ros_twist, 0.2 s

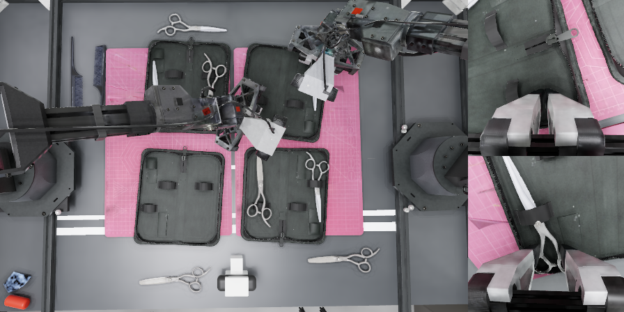R 244 -193 23, 2 0 -100, 38 93 1, 23. L 123 -50 19, 13 -44 -89, -85 42 -33, 0. Camera -3 1 700, 5 0 -100, -1 -100 0

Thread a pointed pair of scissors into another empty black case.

right_twist: {linear: {x: -0.001, y: 0.000, z: 0.002}, angular: {x: 0.00, y: 0.00, z: 0.00}}
right_gripper: {position: 0.000}
left_twist: {linear: {x: 0.000, y: 0.000, z: 0.000}, angular: {x: 0.00, y: 0.00, z: 0.00}}
left_gripper: {position: 0.000}
